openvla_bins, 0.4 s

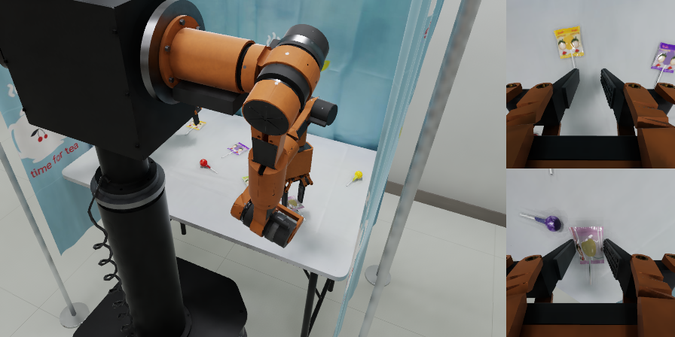R 116 96 1245, -1 79 61, 92 -24 32, 44. L -222 -179 1534, 11 65 75, 82 36 -44, 33. Camera 902, 1 -78 -63

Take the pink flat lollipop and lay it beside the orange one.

96 94 152 121 196 180 114 162 160 57 137 189 163 120
